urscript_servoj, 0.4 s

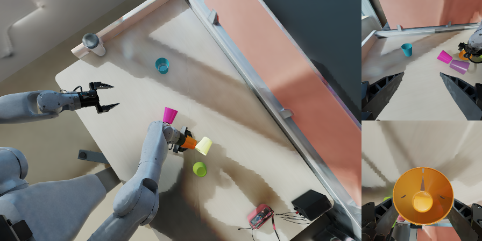R joints -5 -103 -62 -50 25 32 55, 516 -94 33, 32 -50 -80, 84 55 0, 63. L joints 162 -29 -131 -133 -64 19 7, 352 302 184, 78 -20 -60, -26 -97 0, 83. Camera 506 -28 997, 5 6 -100, 82 -57 0
servoj([-0.0799, -1.7924, -1.0815, -0.8647, 0.4398, 0.5645, 0.9581]) # right
rq_move(59) # right
servoj([2.8296, -0.5078, -2.2947, -2.3157, -1.1191, 0.3391, 0.1177]) # left
rq_move(0) # left

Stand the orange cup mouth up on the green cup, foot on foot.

servoj([-0.0297, -1.7831, -1.0686, -0.9210, 0.4480, 0.5777, 0.9637]) # right
rq_move(80) # right
